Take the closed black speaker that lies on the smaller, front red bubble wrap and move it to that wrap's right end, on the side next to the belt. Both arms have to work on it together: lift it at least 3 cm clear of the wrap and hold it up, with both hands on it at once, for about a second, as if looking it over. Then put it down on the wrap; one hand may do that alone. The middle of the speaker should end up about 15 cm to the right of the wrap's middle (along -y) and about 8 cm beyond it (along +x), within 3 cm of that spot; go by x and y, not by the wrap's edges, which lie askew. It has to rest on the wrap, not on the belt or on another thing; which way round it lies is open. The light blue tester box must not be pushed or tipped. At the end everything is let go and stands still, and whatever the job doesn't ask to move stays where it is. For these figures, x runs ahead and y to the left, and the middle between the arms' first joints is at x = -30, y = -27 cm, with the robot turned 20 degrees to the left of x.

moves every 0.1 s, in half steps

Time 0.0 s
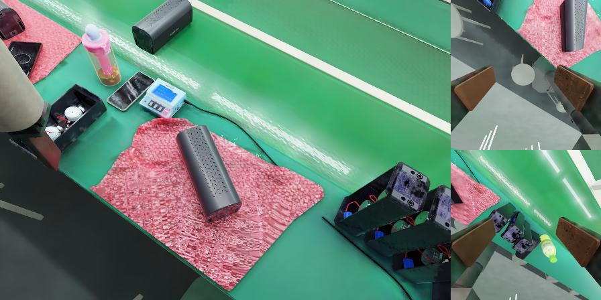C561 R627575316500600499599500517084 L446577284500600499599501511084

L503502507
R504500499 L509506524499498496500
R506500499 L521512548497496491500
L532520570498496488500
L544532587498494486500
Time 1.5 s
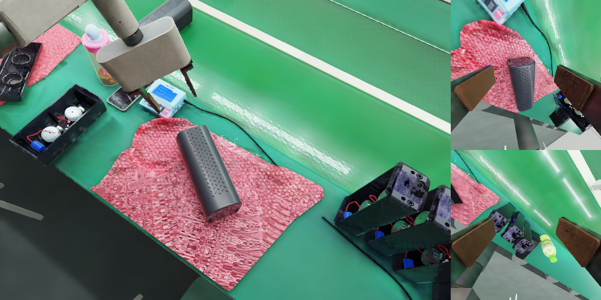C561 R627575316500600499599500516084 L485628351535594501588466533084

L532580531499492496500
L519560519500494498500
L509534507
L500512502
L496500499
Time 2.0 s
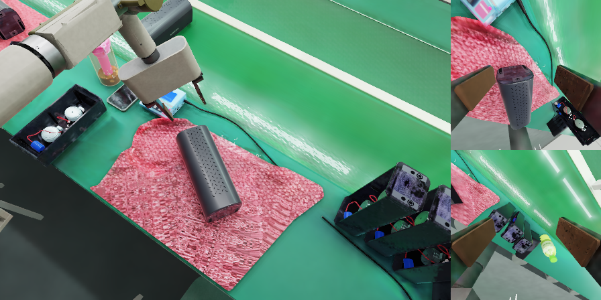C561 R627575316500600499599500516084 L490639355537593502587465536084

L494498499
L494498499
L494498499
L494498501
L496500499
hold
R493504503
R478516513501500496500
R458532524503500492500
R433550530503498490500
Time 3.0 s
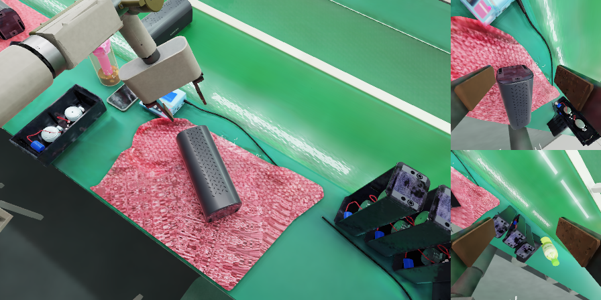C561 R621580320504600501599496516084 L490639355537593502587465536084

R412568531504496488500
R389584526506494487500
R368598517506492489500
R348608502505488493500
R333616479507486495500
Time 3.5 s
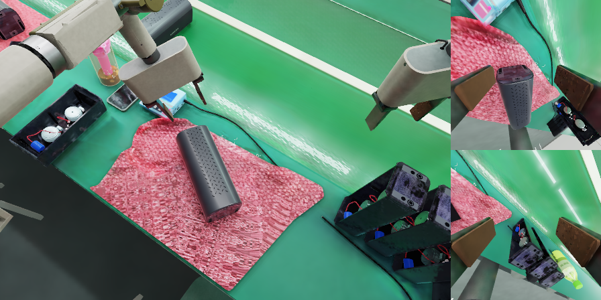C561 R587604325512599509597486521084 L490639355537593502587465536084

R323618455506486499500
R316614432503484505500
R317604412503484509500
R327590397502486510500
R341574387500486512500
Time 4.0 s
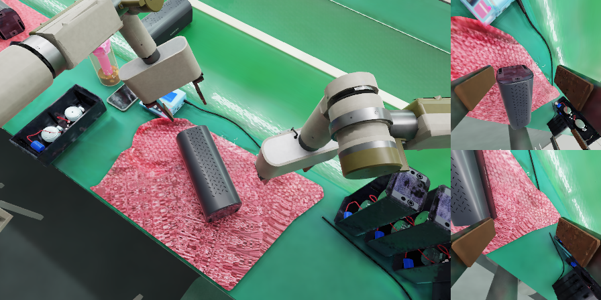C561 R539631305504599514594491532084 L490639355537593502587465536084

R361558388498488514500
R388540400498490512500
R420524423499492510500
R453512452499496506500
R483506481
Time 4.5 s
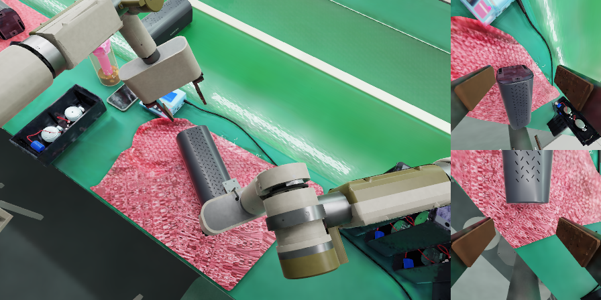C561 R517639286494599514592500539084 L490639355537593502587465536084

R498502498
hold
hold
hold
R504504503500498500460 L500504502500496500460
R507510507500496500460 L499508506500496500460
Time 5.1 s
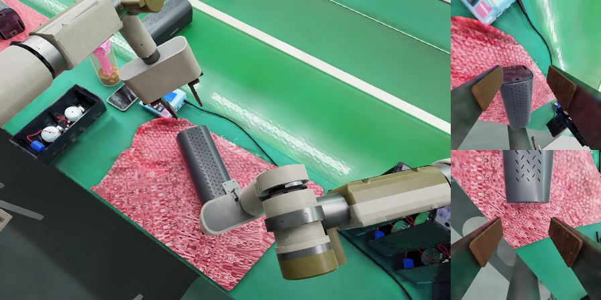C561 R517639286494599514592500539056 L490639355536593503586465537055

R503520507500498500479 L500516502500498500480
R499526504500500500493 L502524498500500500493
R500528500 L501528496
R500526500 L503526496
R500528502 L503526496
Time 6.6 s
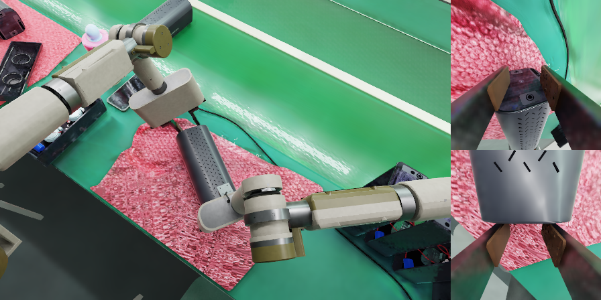C561 R515657291494599513592500539043 L492656350536593503586465537042

R497504508 L503504492
R497502508 L503502492
R497500508 L501500492
R497498510 L503500492
R497498508 L503500492
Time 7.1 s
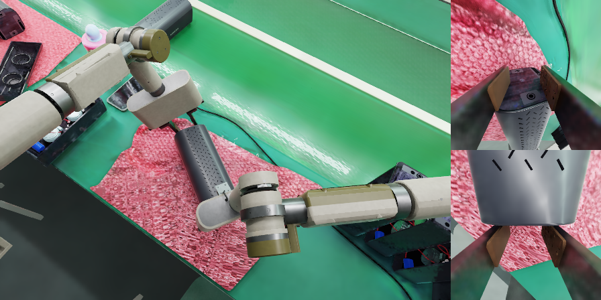C561 R515657291494599512591500540042 L490657350536593505586465537042

R497498508 L503498494
R497496508 L503496494
R497490506 L503492494
R499488504 L503490496
R499482504 L505482497
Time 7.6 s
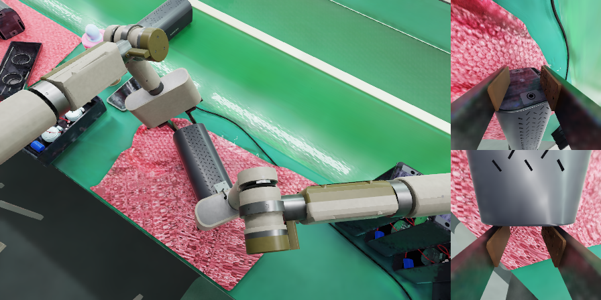C561 R514656291494599511591501540042 L490655350535593505586466538042

R499474504 L505476497
R499472506 L505474497
R499470506 L505474497
R501470506 L503472496
R501472506 L503472496
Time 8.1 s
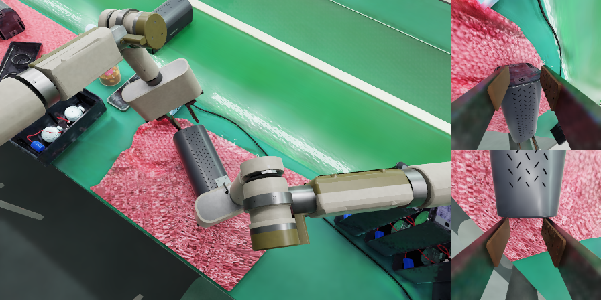C561 R514648291494599511591500541042 L490647350535593505587465536042

R499478506 L505478497
R499480506 L505484497
R499486504 L505488497
R499490504 L505492497
R499494504 L505496497
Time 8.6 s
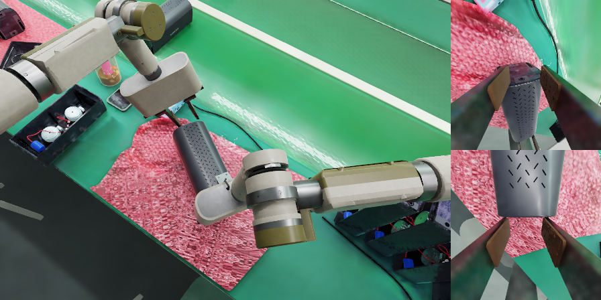C561 R514645291494599512591500541042 L490644350535593505587465536042

R499498504 L503498496
R499500504 L503500496
R499498504 L505500497
R499498504 L505500497
R499498504 L505500497
R499498504 L505500497
R499500504 L505500497
L503500496
R499498504 L505500495
R499498504 L505500497
R499500504 L505500497
R499500504 L505500497
R499508504 L503510496
R499516504 L505518497
R500516502 L505516495
R500512502 L505512495
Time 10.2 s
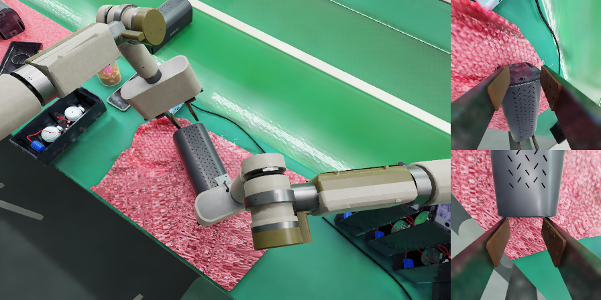C561 R514648292494599512591500541042 L490647350535593505587465536042

R500508502 L504510499
R502506500 L502508500
R502504498 L502506500
R503504496 L502504502
R505504493 L501502506
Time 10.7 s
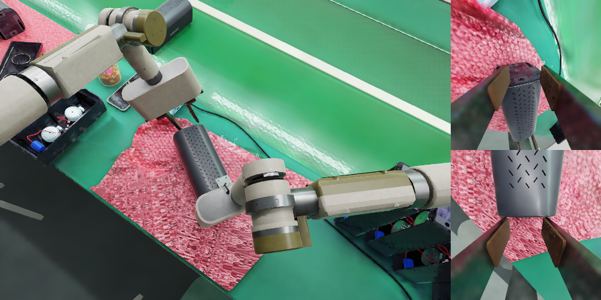C561 R514649292494599513591500541042 L490648350536593504586465537042

R505502491 L501502508
R505508491 L499510510
R503514490 L497516510
R501522494 L497520504
R500526498 L500524502
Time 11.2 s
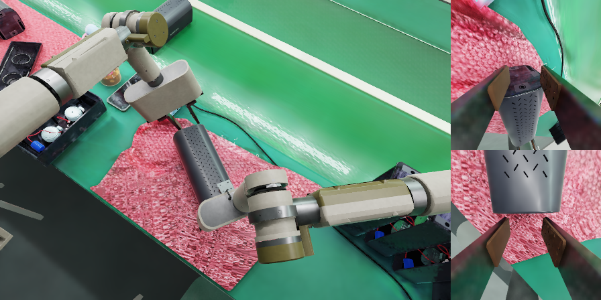C561 R515652290494599514592500540042 L490652351536593503586465538042

R500526498 L502526498
R500524500 L503524496
R500518502 L503516496
R497512504 L503512494
R497506506 L503506492
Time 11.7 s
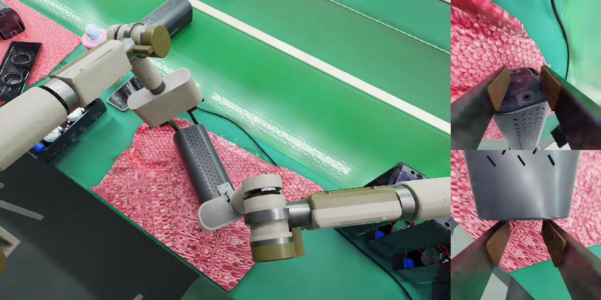C561 R516657291494599514592500540042 L491656351536593503586465537042

R497502506 L503502492
R497500506 L503502492
R497500508 L503502492
R497500508 L503500492
R497498508 L503500492
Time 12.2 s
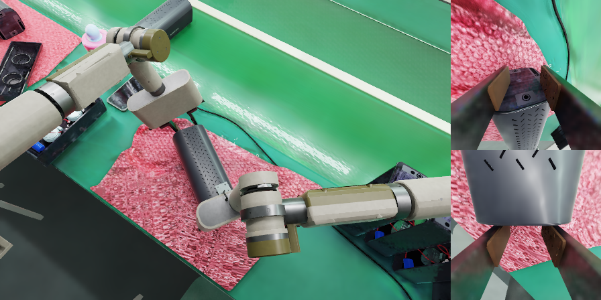C561 R515657291494599512591500541042 L491656350536593505586465538042

R497496508 L503498492
R497496508 L503496492
R497492506 L503494494
R499488504 L503490496
R499480504 L503482496
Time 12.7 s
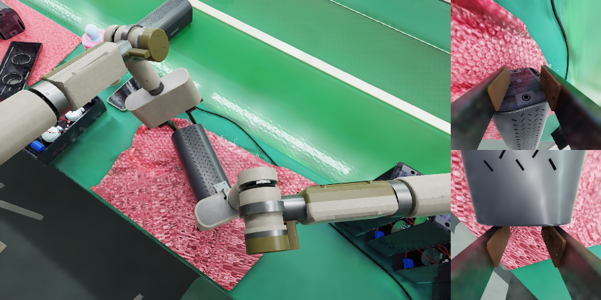C561 R514656291494599511591501541042 L490655350535593505586466538042

R499474504 L505476497
R499472506 L505474497
R501472506 L503472496
R501470506 L503472496
R499472506 L505474497
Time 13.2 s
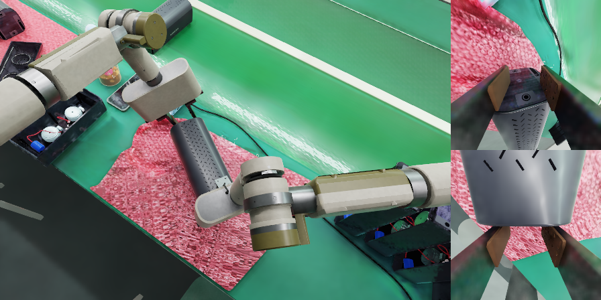C561 R514649291494599511591501541042 L490647350535593505586465538042

R499476506 L505478497
R499480506 L505482497
R499486504 L505488497
R499490504 L503492496
R499494504 L503496496
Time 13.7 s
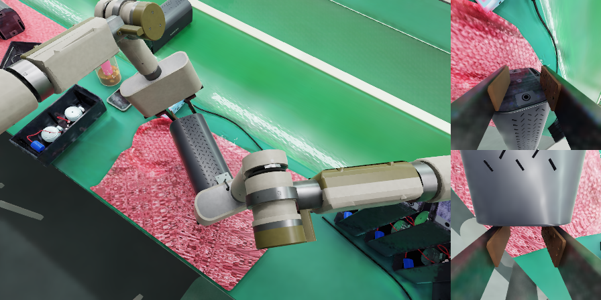C561 R514645291494599512591500541042 L490644350535593505586465538042

R501498506 L505500497
R501500506 L505500497
R499498504 L503500496
L505500495
R499500504 L505500497
R499500504 L503500496
R499498504 L503500496
R501498504 L505500497
R501500504 L505500497
R499500506 L505500497
R499498504 L503500496
L503500496
R499500504 L505500497
R505498507500498500500 L507500493498498500500
R511498510 L509500491
R519500511502494500500 L513500494500494500500
R525500510502492500500 L515500494500492500500
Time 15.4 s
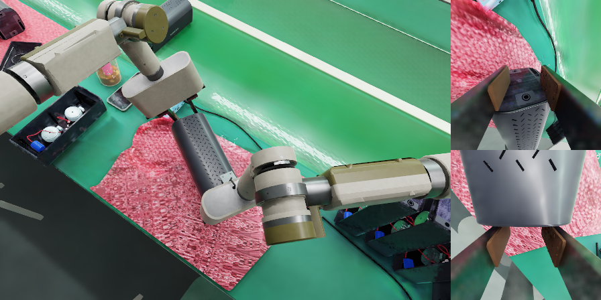C561 R517645292494599511590500544042 L491643350535594507585466541042

R528498512500492500500 L515502492498492498500
R527498512500492500500 L515502492498492498500
R527498512502492500500 L515500494498492500500
R527500512502492500500 L517500492498492500500
R527500512502492500500 L517500492498492500500
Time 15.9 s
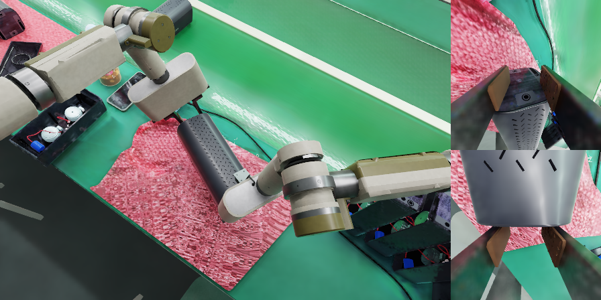C561 R525645294493599510586500551042 L494644349534593509581466548042

R527498510502492500500 L515500492498492500500
R528498512500492500500 L517500492500492498500
R527500512500492502500 L517500492500492498500
R527500512502492502500 L516502490498492500500
R527498512502492500500 L517502492498492500500
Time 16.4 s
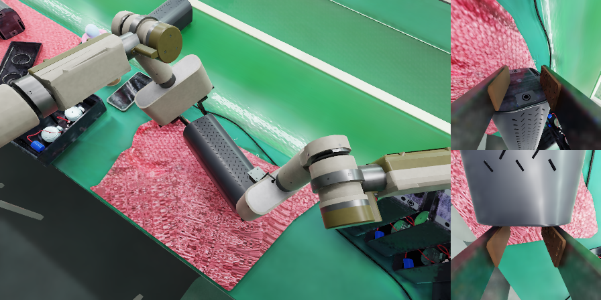C561 R532645296492599510581501558042 L497644348534593512577465554042

R527498512500492500500 L519500493498492500500
R527500512500492500500 L520500491498492500500
R527500512502492500500 L518500490498492498500
R525500512502492500500 L518502490498490498500
R527500512502492500500 L518502490500490500500
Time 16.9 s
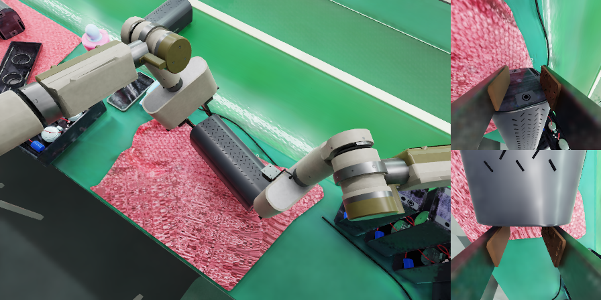C561 R539645298491599509577501564042 L500644348533593515573465559042

R527500512500492500500 L520502491498492500500
R525500512500492500500 L520502491498492498500
R525500512502492500500 L520502491498490498500
R525500512502492500500 L520502491498490500500
R525500512500492502500 L520502491498490500500
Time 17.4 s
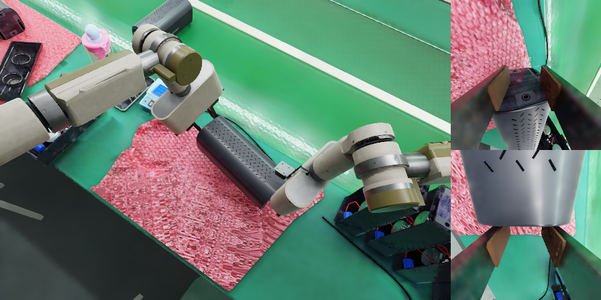C561 R547646300491599508571501571042 L503644346531593518567465566042

R527500512500492502500 L520502489498492498500
R526500514502492500500 L520502489498492498500
R525502512502492500500 L520504491498492500500
R525502512500492500500 L522504491498490500500
R524502514500492500500 L522504489500490498500
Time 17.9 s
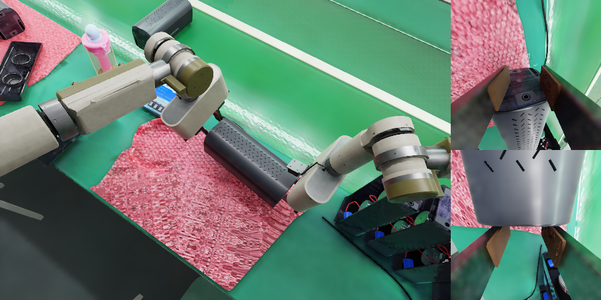C561 R554646303490599508565501576042 L507645345529593520561465571042

R524504514502492500500 L522504489500492498500
R525504512502492502500 L522506489498492500500
R525504510500492502500 L522506489498492500500
R525506512500492500500 L522506489498490498500
R522506513500492500500 L522508489498490498500
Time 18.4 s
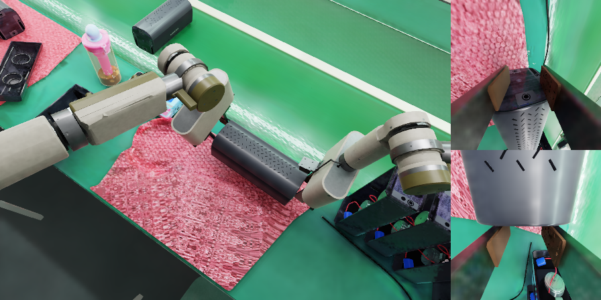C561 R561648306489599507558501582042 L510647344527593523555465576042

R523506511500492500500 L522508487498492498500
R523510511502492500500 L524510487498492498500
R521512511502492502500 L522512489498492498500
R521512511500492502500 L522512489498492498500
R517516509 L520516491500494500500
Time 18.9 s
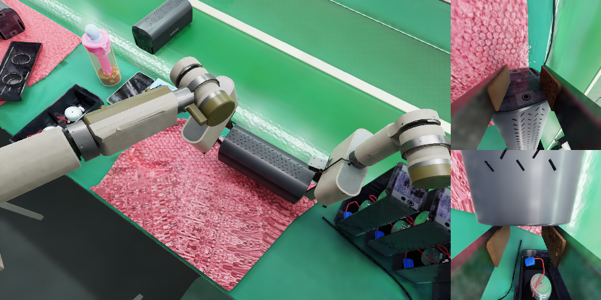C561 R567651308488599506551501586042 L514650342526593525549465580042

R513520508500496500500 L520522491500494500500
R511522506500494500500 L518524490498494498500
R507516505 L513516492
R502510502 L511510494
R498510502 L509510495
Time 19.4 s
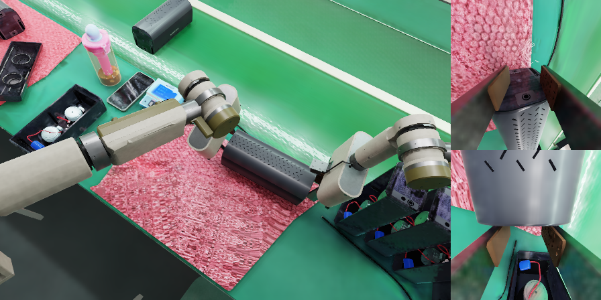C561 R570655309488599505549501587042 L516654342525593526546465582042

R496510501 L509510495
R496508501 L509510493
R498504500 L507506495
R500504500 L505504497
R502502498 L502504498
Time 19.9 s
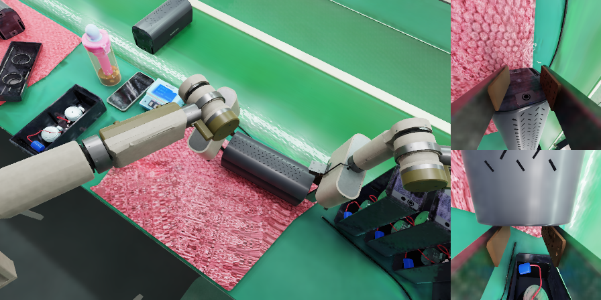C561 R570657309488599505549501587042 L516656342525593526546465582042

R507502497 L498502500
R509500495 L496500501
R511500494 L493502503
R511498494 L493498503
R511494494 L489494506
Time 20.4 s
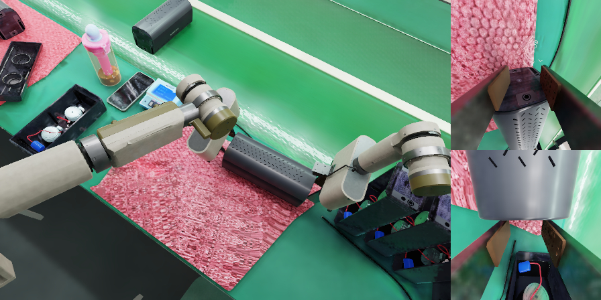C561 R572657308487599507549501587042 L516657341527593524546466582042

R511484496 L491486507
R509478497 L493478503
R504474501502500500540 L498474502500500500540
R502472502502500500540 L500472502500500500540
R500472500500500500520 L500472500500500500520
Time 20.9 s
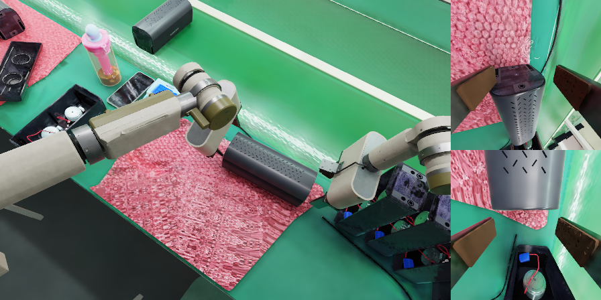C561 R573650308486599507549500587082 L516651341528593523546466582082

R500472500 L498472500
R500472502 L498472502
R500472502 L500474502
R500472502 L500474500
R500472502 L500472500
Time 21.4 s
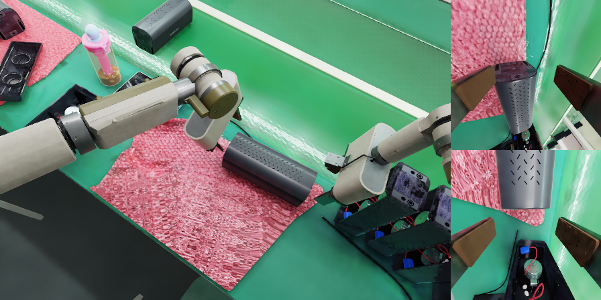C561 R573643308486599507549500587083 L516644341528593523546466582083

R500472502 L500472502
R500472502 L500472502
R500472502 L500472500
R500472500 L500472500
R500478502 L500480500
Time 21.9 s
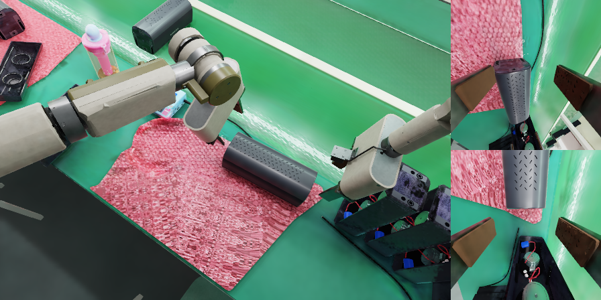C561 R573637308486599507549500587083 L516637341528593523546466582083

R500490502 L500492502
hold
hold
hold
hold
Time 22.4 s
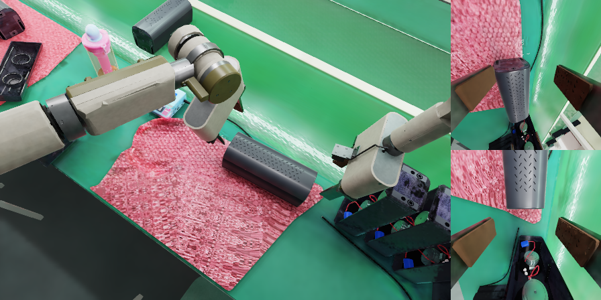C561 R573635308486599507549500587083 L516636341528593523546466582083

hold
hold
hold
hold
hold
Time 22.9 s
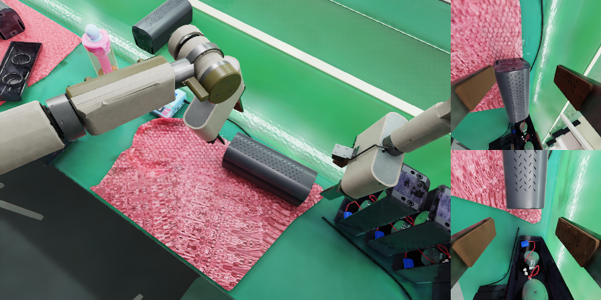C561 R573635308486599507549500587083 L516636341528593523546466582083

hold
hold
hold
hold
hold
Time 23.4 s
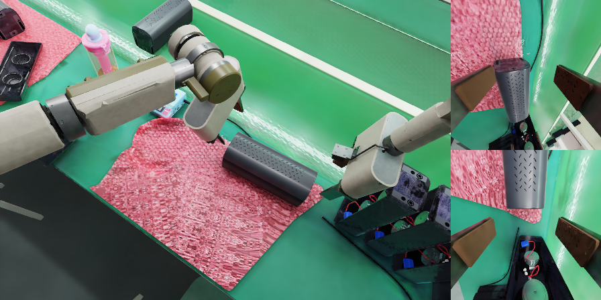C561 R573635308486599507549500587083 L516636341528593523546466582083

done
